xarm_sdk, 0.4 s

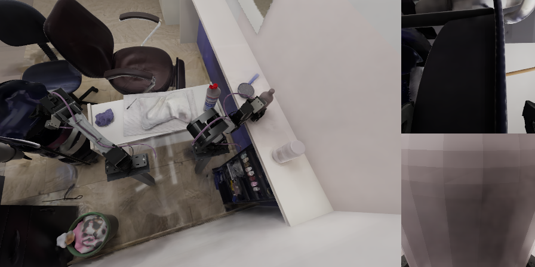R 116 -524 196, 37 -93 -9, -93 -37 0, 66. L 364 662 10, -21 96 -21, 3 22 98, 89. Camera -249 3 899, 35 -21 -91, -26 -96 12
right.set_servo_cartesian([115.8, -524.1, 195.6, 178.5, -85.1, -66.8])
right.set_gripper_position(623)
left.set_servo_cartesian([364.1, 662.4, 10.0, 102.1, -4.3, -168.8])
left.set_gripper_position(841)

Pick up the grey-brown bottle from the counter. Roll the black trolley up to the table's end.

right.set_servo_cartesian([115.8, -523.8, 195.8, 178.3, -85.1, -66.6])
right.set_gripper_position(551)
left.set_servo_cartesian([377.4, 656.5, 2.8, 103.7, -6.5, -170.7])
left.set_gripper_position(850)
